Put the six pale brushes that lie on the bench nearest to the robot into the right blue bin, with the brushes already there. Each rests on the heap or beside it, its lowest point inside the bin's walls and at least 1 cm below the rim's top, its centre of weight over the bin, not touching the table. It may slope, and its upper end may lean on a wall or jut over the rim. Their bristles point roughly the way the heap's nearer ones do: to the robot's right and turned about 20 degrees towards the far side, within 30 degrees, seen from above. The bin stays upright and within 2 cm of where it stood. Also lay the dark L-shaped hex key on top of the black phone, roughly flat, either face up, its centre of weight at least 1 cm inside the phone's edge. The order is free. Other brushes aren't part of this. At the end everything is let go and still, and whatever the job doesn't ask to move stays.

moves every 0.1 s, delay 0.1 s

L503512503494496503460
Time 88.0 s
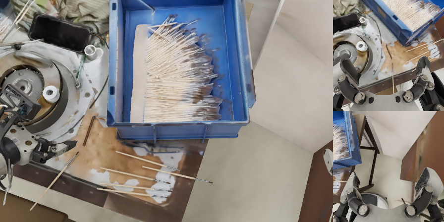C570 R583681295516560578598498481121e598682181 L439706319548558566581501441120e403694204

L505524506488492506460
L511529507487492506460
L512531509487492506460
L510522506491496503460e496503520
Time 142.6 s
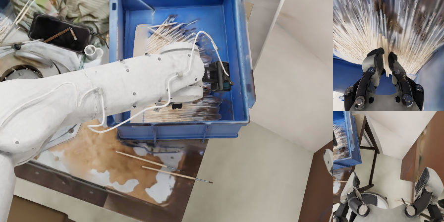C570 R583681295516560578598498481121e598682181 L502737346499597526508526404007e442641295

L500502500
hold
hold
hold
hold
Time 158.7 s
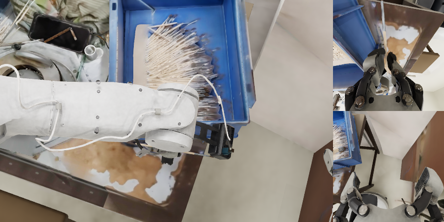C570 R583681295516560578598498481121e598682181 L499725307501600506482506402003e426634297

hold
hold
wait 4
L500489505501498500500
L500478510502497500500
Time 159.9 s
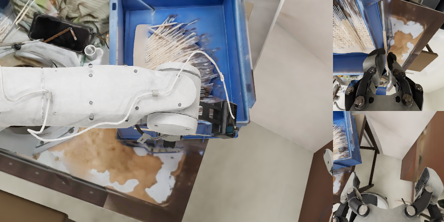C570 R583681295516560578598498481121e598682181 L500710318501599513492513401003e425627297

L497500528503496501500
L498511524503496500500
L499521525503496500500
L498526523502496500500
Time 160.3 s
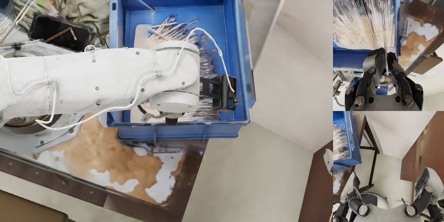C570 R583681295516560578598498481121e598682181 L500714329500598518497518402003e428626297

L498527522503496500500
L498529522503495500500
L498528520503495500500
L498526516503496501500
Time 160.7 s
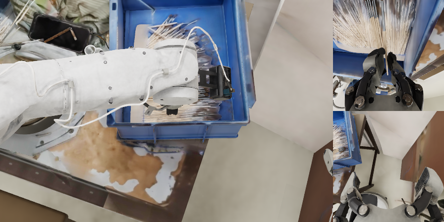C570 R583681295516560578598498481121e598682181 L500724338500597523503523403003e432632297

L498524512502497501500
L499521509501497500500
L498517507
L498512505501498500500
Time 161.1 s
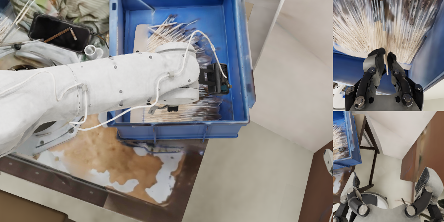C570 R583681295516560578598498481121e598682181 L500731343499597525507525403003e436636297

L499510502
L499510501
L499510501
L498509501
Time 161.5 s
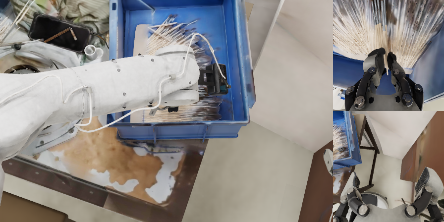C570 R583681295516560578598498481121e598682181 L500735343499597526508526404003e437639296

L499508500
L499507500
L499507500
L499506500
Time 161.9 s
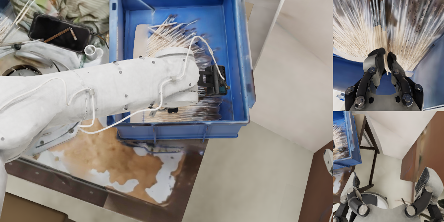C570 R583681295516560578598498481121e598682181 L500737344499597526508526404003e438640296

L499504500
L499502500
L499502500
L499502500
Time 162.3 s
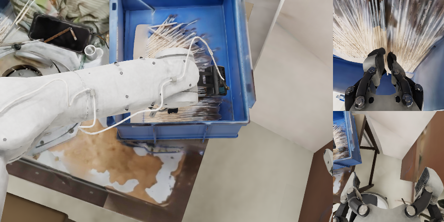C570 R583681295516560578598498481121e598682181 L500737344499597526508526404003e438640296

L499502500
hold
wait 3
L500500500500501500517
L500499500500501500517
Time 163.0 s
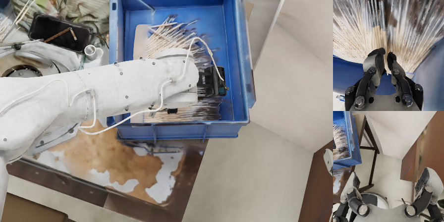C570 R583681295516560578598498481121e598682181 L500738344499597526507526404007e437640296

L497485499500500500512
L495472498
L484461494
L473458488
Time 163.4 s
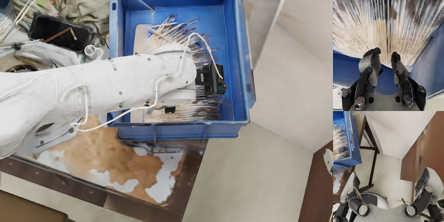C570 R583681295516560578598498481121e598682181 L494727341498597525507525404019e429634296

L465460483
L463462480e449480494
L468471478500500500540e456486492
L474479479500500499540
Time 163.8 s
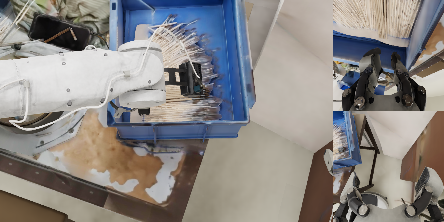C570 R583681295516560578598498481121e598682181 L481715334498597525508525404032e414627295

L476483479500501499528
L484488487501500500509
L485491486
L483492483
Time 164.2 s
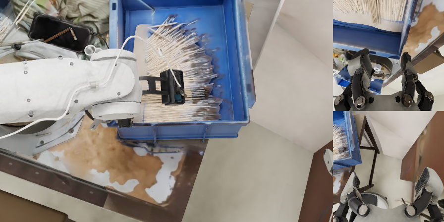C570 R583681295516560578598498481121e598682181 L474710327498597526508526404059e403623292

L482492483
L486493486e485489491
L489495490e490488493
L487490489
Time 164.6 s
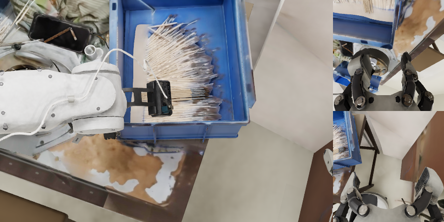C570 R583681295516560578598498481121e598682181 L468708322498597526508526404059e396621288

L483486486
L489491491
L496497497
hold
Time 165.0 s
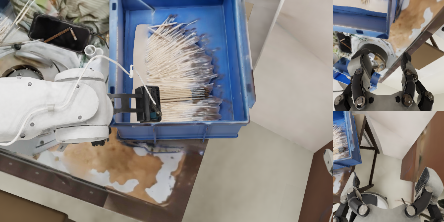C570 R583681295516560578598498481121e598682181 L464705318498597526508526404059e392619286

hold
hold
hold
hold
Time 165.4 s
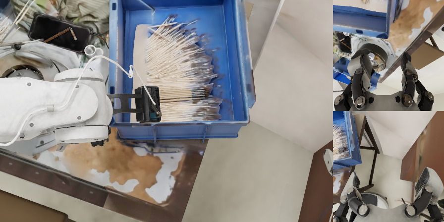C570 R583681295516560578598498481121e598682181 L463705318498597526508526404059e392619286

hold
hold
hold
hold
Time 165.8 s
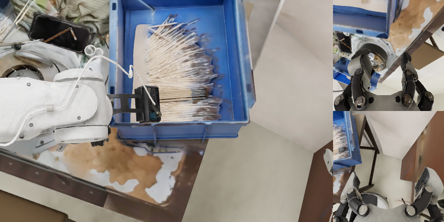C570 R583681295516560578598498481121e598682181 L463705318498597526508526404059e392619285

hold
hold
hold
hold
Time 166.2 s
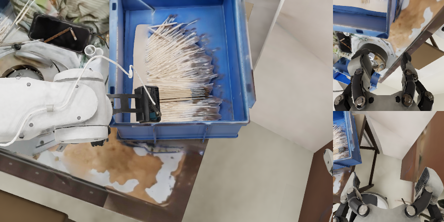C570 R583681295516560578598498481121e598682181 L463705318498597526508526404059e392619285

done
